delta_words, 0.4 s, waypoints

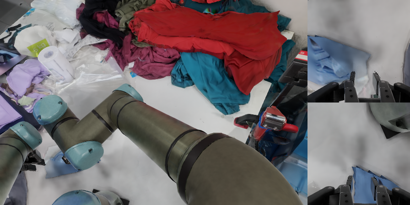R -340 706 196, -10 99 -11, -69 -15 -71, 35. L -534 701 169, 13 99 7, -87 14 -47, 34. Camera 756, -13 86 49, 99 15 0

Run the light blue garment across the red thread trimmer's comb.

R left 2 down 33 away 4 ccw 1 close 1 L left 5 down 37 near 2 ccw 1 open 1
